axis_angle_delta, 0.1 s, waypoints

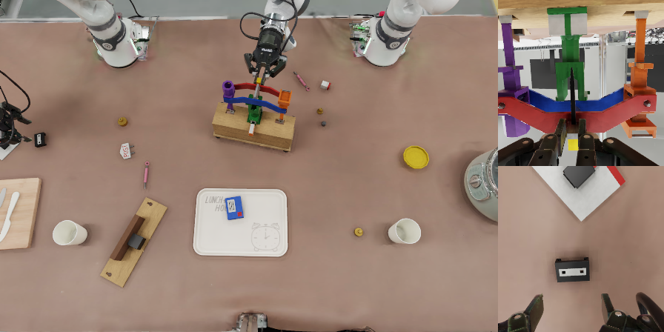R 381 -776 78, -7 25 -97, -96 -27 0, 63. L 301 32 249, 97 -23 -1, 23 97 0, 14. Camera 852 20 1050, -33 -2 -94, -1 100 -2

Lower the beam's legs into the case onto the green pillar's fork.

right position: 0.1 0.0 0.1; rotation: 0.41 -0.70 0.59 0.4; gripper: 6.4
left position: 0.2 -0.5 -0.6; rotation: -0.23 -0.60 0.77 0.8; gripper: 0.0
